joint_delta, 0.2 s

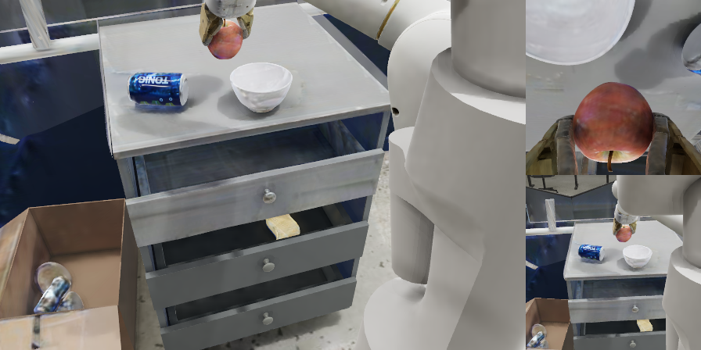R joints 17 24 29 49 -33 85 -141, 739 -12 118, 49 -2 -87, 3 100 0, 71. Camera -152 233 514, 72 -27 -64, -35 -94 0

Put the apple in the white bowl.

R439421544602520476519490
